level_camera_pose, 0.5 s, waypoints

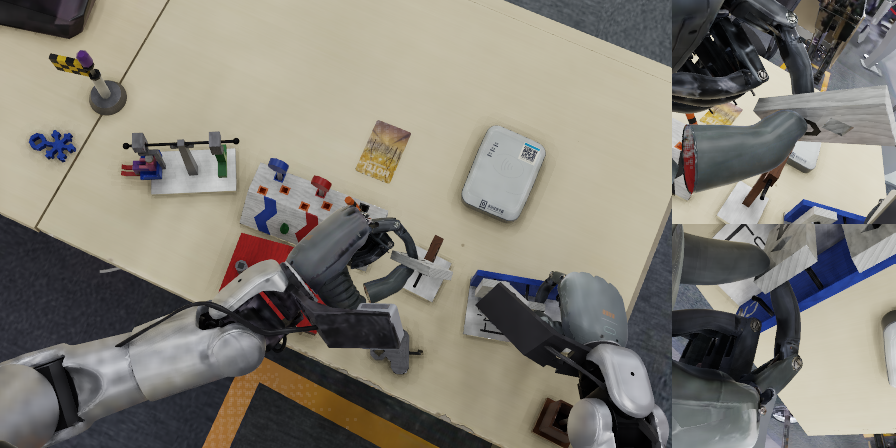R 260 1138 219, -36 93 -4, -9 1 100, 3, tips -23 156 33, -9 159 81, -19 121 31, -40 123 35, -59 115 34. L 84 980 240, 88 47 -9, -29 37 -88, 8, tips 45 -121 79, 40 -141 116, 16 -111 61, -1 -116 67, -23 -112 66. Camera 1228, 0 96 28, 100 0 0
R565784305464593496491501600003t500500500i500500500m500500500r500500500l500500500 L521745310588547491471537412008t500500500i500500500m500500500r500500500l500500500

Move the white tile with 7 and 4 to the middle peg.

R564785306463593493491505600000i500501500 L521745310588547491471537412000
